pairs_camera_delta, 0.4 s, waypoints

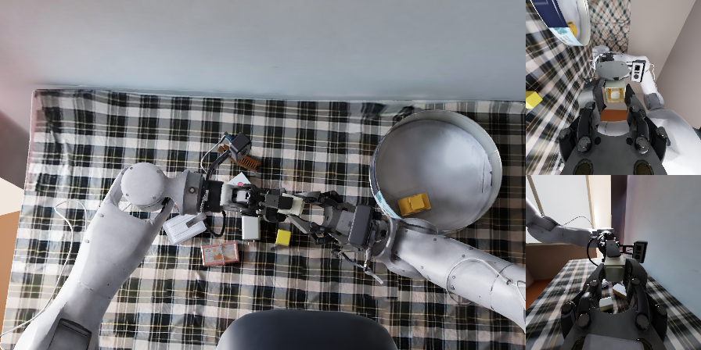R 55 56 1064, -92 -33 -22, 28 -93 22, 33. L 40 52 1066, 99 11 1, 4 -21 -98, 33. Camera 1256, 0 -23 -97

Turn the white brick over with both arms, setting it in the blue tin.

R: position x=+1 y=+0 z=-2 rotation rx=-3.4 ry=+10.9 rz=-2.6 grip=-33 | L: position x=+0 y=+2 z=+3 rotation rx=-3.8 ry=+10.7 rz=-2.6 grip=-33
